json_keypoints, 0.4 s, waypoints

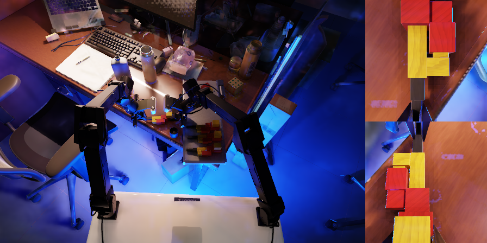R 410 93 24, -6 70 -71, 100 8 0, 28. L 400 211 20, 4 -41 -91, -100 -9 0, 8. Camera -137 27 897, 52 1 -86, 4 -100 1
{"right": {"points": [416.7, 9.3, 110.0, 386.0, 91.1, 24.4, 433.6, 95.2, 24.5]}, "left": {"points": [395.2, 260.3, 129.1, 386.1, 209.6, 19.9, 413.7, 212.1, 19.9]}}

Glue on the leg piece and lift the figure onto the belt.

{"right": {"points": [414.2, -1.3, 133.9, 387.9, 80.9, 48.6, 423.5, 84.2, 48.3]}, "left": {"points": [392.6, 249.7, 154.0, 385.2, 199.4, 44.8, 405.1, 201.2, 44.5]}}
